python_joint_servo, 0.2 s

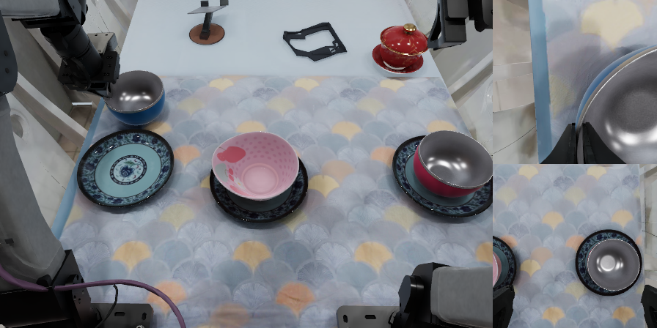R joints -12 74 90 -79 -5 -11, 274 -274 301, 46 0 -89, 0 -100 0, 90. L joints 8 120 88 -45 3 8, 445 291 56, 24 -1 -97, 1 -100 1, 4. Camera -86 -9 553, 58 2 -82, 1 -100 -1
right.servo_j([-0.218, 1.293, 1.566, -1.375, -0.094, -0.193])
right.gripper.move(0.090)
left.servo_j([0.148, 2.092, 1.540, -0.781, 0.045, 0.135])
left.gripper.move(0.004)

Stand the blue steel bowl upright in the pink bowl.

left.servo_j([0.147, 2.059, 1.598, -0.870, 0.039, 0.139])
left.gripper.move(0.000)
